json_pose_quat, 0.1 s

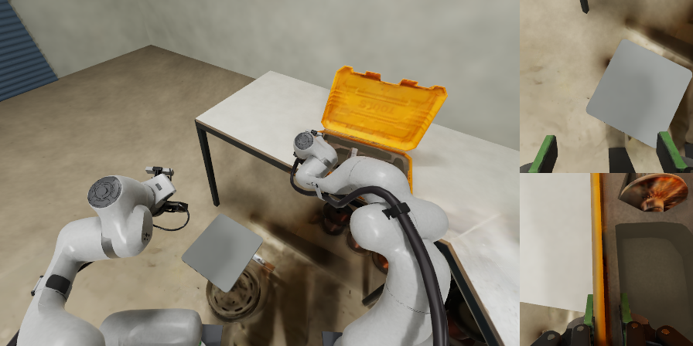R 768 -178 1118, 55 -23 -80, -36 -93 2, 24. L 351 358 1254, 47 -1 -88, -1 -100 1, 91. Camera -82 38 1938, 67 2 -74, 5 -100 2
{"right": {"position": [0.768, -0.178, 1.118], "rotation": [0.066, 0.935, -0.169, 0.305], "gripper": 0.024}, "left": {"position": [0.351, 0.358, 1.254], "rotation": [0.004, 0.971, -0.006, 0.241], "gripper": 0.091}}

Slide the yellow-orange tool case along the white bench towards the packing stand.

{"right": {"position": [0.752, -0.178, 1.109], "rotation": [0.053, 0.935, -0.159, 0.312], "gripper": 0.000}}
